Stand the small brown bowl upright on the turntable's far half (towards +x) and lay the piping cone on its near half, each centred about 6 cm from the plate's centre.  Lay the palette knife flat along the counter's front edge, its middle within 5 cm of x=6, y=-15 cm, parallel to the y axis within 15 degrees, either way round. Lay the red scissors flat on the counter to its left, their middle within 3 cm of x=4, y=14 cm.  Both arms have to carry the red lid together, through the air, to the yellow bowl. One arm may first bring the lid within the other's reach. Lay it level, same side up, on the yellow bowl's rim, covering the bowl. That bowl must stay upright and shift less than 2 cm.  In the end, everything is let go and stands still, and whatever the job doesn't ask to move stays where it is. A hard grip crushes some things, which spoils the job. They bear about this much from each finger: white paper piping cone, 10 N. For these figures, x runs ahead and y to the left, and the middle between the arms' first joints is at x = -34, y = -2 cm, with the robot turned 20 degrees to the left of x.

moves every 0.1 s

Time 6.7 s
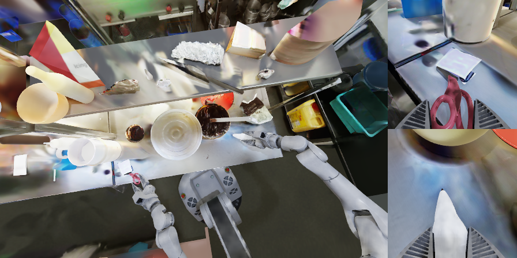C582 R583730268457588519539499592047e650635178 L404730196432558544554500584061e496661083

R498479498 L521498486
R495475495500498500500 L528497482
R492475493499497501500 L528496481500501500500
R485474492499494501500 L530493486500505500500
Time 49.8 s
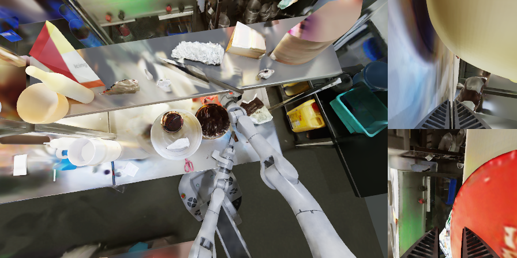C582 R539727363475554580515584448032e577642218 L567725276531518593492403522003e500658140

R497498499
R499498499
R502499500
R503499501e497497503
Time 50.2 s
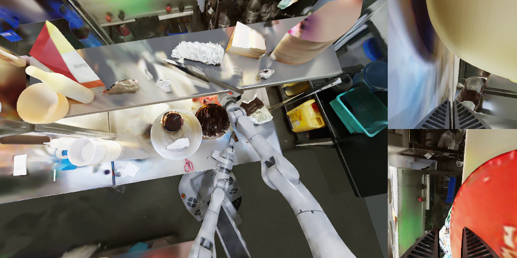C582 R538726362475555580515584447032e578642218 L567725276531518593492403522003e500658140

R503499502e496496503
R499501500e499497503
hold
R500497501
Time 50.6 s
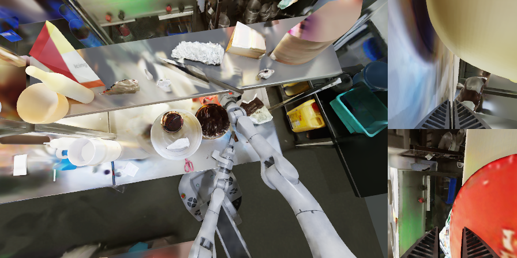C582 R538727362475554580515584448032e577642218 L567725276531518593492403522003e499658140

R500497500
R501498501e498497502
R503498502e495496503
R498499500
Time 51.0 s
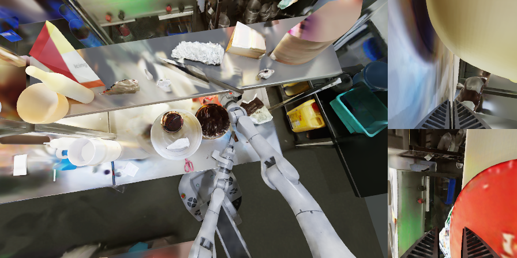C582 R539726362475555580515584447032e577642218 L567725276531518593492403522003e499658140

R498500500e499497503
Re500497504
R501498501
R501498501
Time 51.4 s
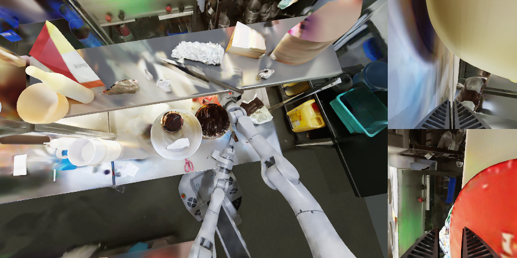C582 R538726362475555580516584448032e577642218 L567725276531518593492403522003e499658140

R502498501e498497503
R502499501e497496503
R497501499e498497503
R497500500e499496504
